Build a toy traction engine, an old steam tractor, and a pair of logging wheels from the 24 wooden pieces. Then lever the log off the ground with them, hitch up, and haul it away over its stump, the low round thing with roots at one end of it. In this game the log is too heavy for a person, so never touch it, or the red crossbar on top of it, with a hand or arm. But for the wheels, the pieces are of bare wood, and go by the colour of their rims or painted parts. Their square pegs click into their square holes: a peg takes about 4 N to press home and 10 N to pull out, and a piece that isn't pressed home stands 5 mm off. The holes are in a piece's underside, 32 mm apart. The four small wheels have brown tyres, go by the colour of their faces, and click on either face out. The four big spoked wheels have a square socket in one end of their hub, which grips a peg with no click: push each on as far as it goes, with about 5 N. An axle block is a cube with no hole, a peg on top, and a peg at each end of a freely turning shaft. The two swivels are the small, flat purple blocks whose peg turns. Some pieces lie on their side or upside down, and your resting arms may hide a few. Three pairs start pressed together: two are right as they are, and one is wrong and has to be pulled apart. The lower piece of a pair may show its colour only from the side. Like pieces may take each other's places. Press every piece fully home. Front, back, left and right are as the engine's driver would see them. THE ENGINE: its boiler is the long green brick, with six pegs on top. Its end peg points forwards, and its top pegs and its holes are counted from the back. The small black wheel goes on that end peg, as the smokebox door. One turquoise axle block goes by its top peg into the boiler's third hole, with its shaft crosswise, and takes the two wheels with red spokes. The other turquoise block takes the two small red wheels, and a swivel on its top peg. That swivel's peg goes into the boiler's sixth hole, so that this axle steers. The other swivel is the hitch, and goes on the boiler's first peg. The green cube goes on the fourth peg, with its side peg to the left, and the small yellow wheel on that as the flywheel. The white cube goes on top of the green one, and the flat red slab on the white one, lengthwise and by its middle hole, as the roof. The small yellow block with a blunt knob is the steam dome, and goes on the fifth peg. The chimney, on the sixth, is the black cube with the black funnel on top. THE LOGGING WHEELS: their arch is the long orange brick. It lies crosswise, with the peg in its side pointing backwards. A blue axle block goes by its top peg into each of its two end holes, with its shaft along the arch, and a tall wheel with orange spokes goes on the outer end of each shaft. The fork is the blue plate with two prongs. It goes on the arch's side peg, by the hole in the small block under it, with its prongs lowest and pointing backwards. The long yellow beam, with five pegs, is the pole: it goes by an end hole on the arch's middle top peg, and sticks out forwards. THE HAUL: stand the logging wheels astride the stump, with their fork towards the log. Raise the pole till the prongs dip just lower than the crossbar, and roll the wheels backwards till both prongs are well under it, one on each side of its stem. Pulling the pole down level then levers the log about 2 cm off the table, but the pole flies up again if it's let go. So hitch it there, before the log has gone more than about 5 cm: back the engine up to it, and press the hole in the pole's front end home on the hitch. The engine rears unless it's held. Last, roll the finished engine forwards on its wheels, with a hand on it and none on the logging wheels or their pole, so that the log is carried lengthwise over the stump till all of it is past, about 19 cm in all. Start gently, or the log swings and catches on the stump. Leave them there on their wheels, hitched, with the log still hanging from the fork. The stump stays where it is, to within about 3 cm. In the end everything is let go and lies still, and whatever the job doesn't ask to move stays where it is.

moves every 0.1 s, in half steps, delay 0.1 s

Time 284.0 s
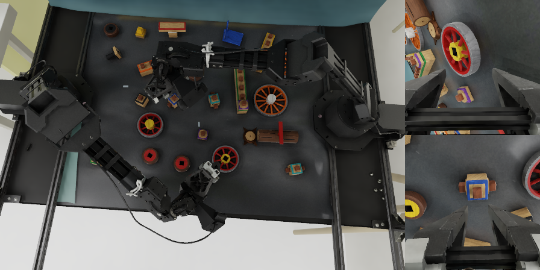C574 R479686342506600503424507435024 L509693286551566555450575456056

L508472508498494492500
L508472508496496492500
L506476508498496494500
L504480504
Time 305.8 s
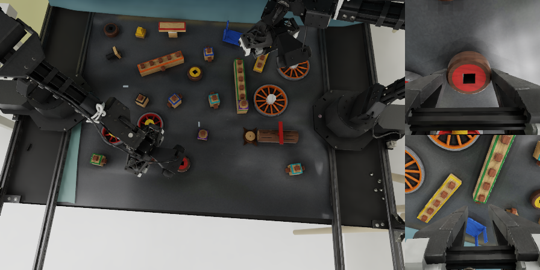C574 R545664362504600502407504464024 L459697294496600497458496410051

R502522502498502494500 L637434476498472496490
R502514502 L651454479498470498490
R502510502 L660468487498468498490
R502506500 L664474497498466496490
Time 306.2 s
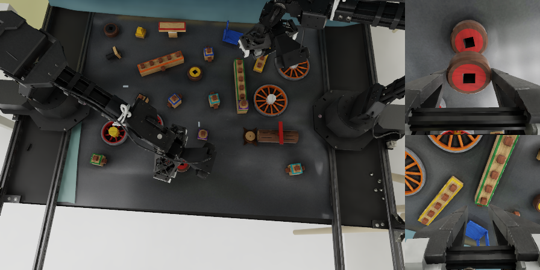C574 R545666362506600501407506465024 L483690289497600496474495404051

L642500506498468496490
L621524511498472496490
L572540507500484496490
L538542502500494496490
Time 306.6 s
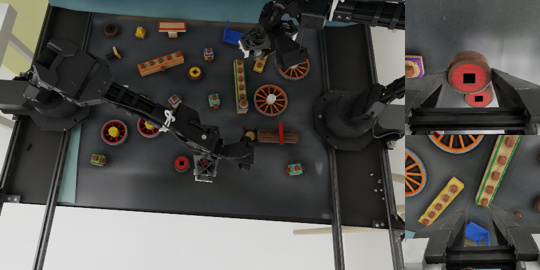C574 R545667362506600501407506465024 L502696290497600496491496400051

L518520495
L514498493498500494490
L514482495498500494490
L512482495
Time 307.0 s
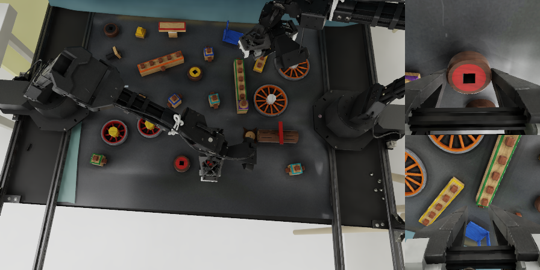C574 R545667362506600501407506465024 L503701290497600496491496400051

L512482495
L510482496
L508484498
L506486498
